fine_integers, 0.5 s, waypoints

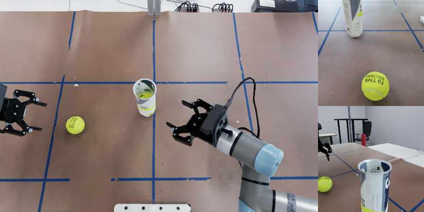R 403 -79 169, 55 74 -37, 80 -60 0, 88. L 412 377 109, -1 -71 -71, -100 1 0, 87. Camera 186 -20 807, 35 -1 -94, -2 -100 1
40338,-7945,16881,-20145,-10160,-13636,8760,41220,37742,10924,17449,-17680,7214,8716

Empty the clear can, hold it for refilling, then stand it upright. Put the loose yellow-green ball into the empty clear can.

47482,2315,11480,-20041,-10178,-13600,8760,40257,28898,3185,17438,-17698,7212,8716
